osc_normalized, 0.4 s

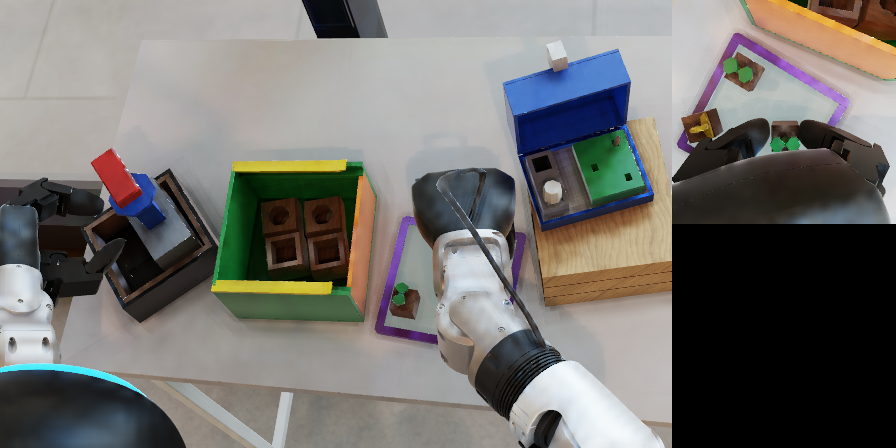R 344 -67 26, -10 25 -96, 92 38 0, 23, tips -20 73 128, -21 102 123, -51 43 53. L 336 242 94, 55 -61 -57, 78 63 7, 36, tips 20 57 127, 17 96 125, 47 33 51. Camera 1 -199 854, 40 25 -88, 12 -97 -23

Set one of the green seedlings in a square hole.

[0.004, -0.001, 0.069, 0.000, 0.000, 0.000, 0.65, 0.001, 0.008, -0.002, 0.000, 0.000, 0.000, 0.000, 0.000, 0.000, 0.000, 0.000, 0.000, 0.000, 0.000, 0.000, 0.16, 0.000, 0.000, 0.000, 0.000, 0.000, 0.000, 0.000, 0.000, 0.000]
